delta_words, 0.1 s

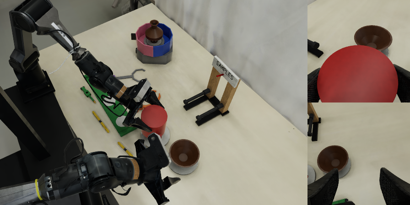R 45 652 240, 69 68 26, 37 -1 -93, 56. L 6 747 455, 77 53 -36, -43 1 -90, 88. Camera 870, 1 82 57, 100 -1 0

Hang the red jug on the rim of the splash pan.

R down 2 away 2 tipaway 1 open 1 L right 5 up 60 away 2 tipnear 3 ccw 1 tipright 2 close 40
